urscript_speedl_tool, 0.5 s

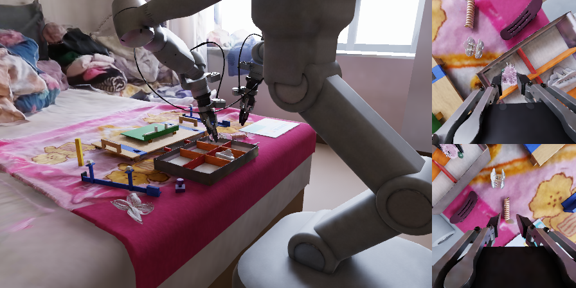R 108 396 1406, -25 97 -6, -21 0 98, 37. L -9 420 1258, 23 97 11, 43 0 -90, 26. Camera 466, 0 33 94, 100 0 0

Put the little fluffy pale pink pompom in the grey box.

speedl(in_tool([0.000, 0.000, 0.000, 0.00, 0.00, 0.00]), a=5) # right
rq_move(163) # right
speedl(in_tool([-0.009, -0.001, 0.034, 0.00, 0.00, 0.00]), a=5) # left
rq_move(255) # left
